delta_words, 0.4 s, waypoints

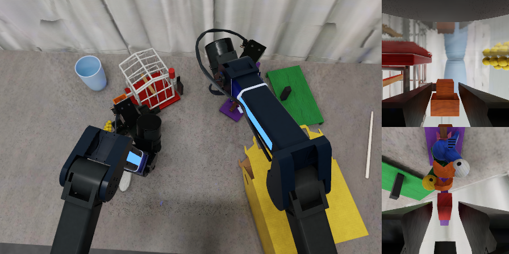R 139 727 451, 36 79 50, -80 0 59, 33. L -218 826 412, -51 30 80, -84 1 -54, 41. Camera 873, -2 92 39, 100 2 0

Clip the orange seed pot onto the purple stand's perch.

R right 1 down 2 near 1 tipaway 0 open 1 L down 3 near 1 tipnear 1 cw 1 open 1
